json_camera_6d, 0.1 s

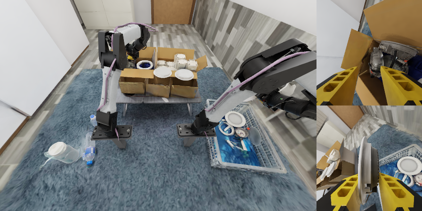R 497 -58 532, -5 -39 92, 79 54 28, 30. L -227 -347 736, -73 11 68, 68 13 72, 47. Camera 799, 2 -61 -79
{"right": {"position": [0.497, -0.058, 0.532], "rotation": [0.608, -0.742, -0.282, 0.793, 0.544, 0.276], "gripper": 0.030}, "left": {"position": [-0.227, -0.347, 0.736], "rotation": [0.012, -0.986, 0.169, 0.684, 0.131, 0.718], "gripper": 0.047}}

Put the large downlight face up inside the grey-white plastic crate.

{"right": {"position": [0.507, -0.054, 0.546], "rotation": [0.712, -0.640, -0.288, 0.698, 0.601, 0.389], "gripper": 0.000}, "left": {"position": [-0.228, -0.347, 0.736], "rotation": [0.013, -0.985, 0.174, 0.679, 0.136, 0.721], "gripper": 0.046}}
